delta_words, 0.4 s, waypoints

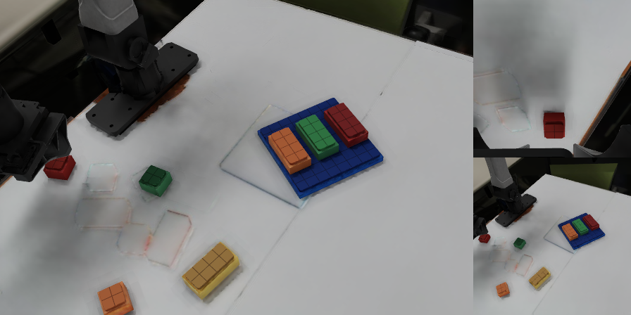R -328 544 469, 2 100 1, -97 2 25, 54. Camera 605, -10 79 61, 99 12 0

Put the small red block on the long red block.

R left 4 down 44 away 3 tipaway 0 close 1
